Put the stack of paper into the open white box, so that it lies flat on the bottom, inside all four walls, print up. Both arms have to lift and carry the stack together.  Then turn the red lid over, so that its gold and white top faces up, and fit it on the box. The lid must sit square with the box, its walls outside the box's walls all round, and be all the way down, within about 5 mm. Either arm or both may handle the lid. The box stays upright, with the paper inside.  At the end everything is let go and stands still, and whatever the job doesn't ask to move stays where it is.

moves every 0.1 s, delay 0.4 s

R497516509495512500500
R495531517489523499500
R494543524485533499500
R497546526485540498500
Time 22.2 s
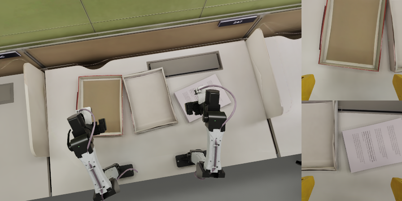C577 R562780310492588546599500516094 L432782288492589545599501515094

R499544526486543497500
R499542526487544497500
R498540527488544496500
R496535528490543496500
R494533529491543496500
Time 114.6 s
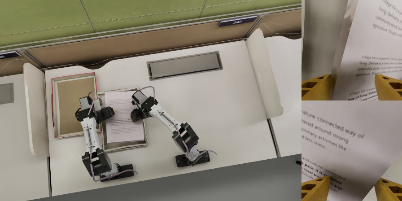C577 R482834299468593482587536535054 L442829304535592518584460537051

R474496485497495512500 L527524497499504485500
R475497484497495512500 L529524497499504484500
R476496485497495513500 L529522497498503484500
R476493485497495513500 L529520498499503484500
R476491486497495513500 L530519498499503485500
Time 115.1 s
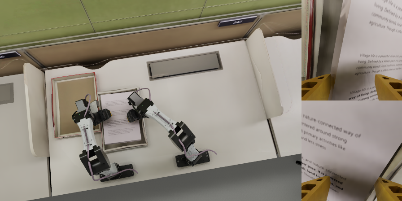C577 R479839300467593485587536534054 L439836303535592518585460535051

R476489486497495513500 L530516498499503485500
R476488486497495513500 L530515497499503484500
R479488487497495511500 L527513497498503486500
R483490489497496509500 L525512496498503487500
R488492490498497507500 L521510496498502489500
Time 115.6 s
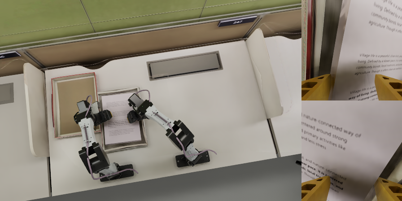C577 R479844300467593486587536534054 L439842304535592518585460535051

R492494492498498505500 L518509496498502491500
R492494492498498505500 L518509496498502491500
R495495494498499504505 L516509496498502492505
R501496496498500501505 L509510494497501496505
R507498501500501499500 L502513492495501500500
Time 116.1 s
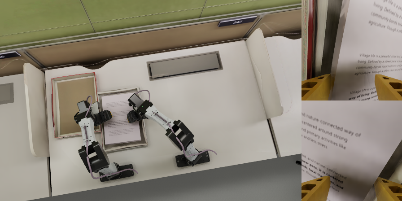C577 R478844300466593486587536534054 L438843304535592518585461535051

R507499501 L501513491495501501500
R510500502500502497500 L498513491495501502505
R512501503500503496500 L496513491494500503505
R514502504501503496505 L493514490494500504500
R512501505501503496500 L494513491495500504500
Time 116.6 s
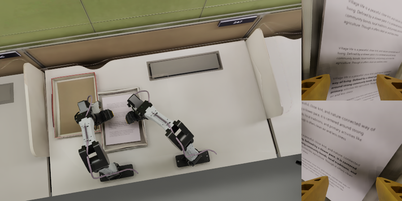C577 R477844299464592484585539534058 L441842305540589520583455533056

R511501504501502497500 L495513492495500503500
R510500504501502497500 L497512492495501502500
R510501504501502497500 L498512492495501502500
R509500504501502497500 L498512493495501502500
R509500504501502497500 L497512493495501502500
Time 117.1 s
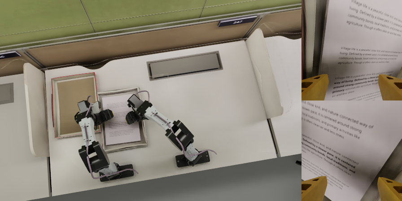C577 R477844299465592484586538534062 L440842304539590519584457534060

R508500504501502498500 L498511493496501502500
R508500504501502498500 L499510494496501501500
R508500504501502498500 L501509495497500500500
R507500504501502498500 L501507496
R506501503 L502504496
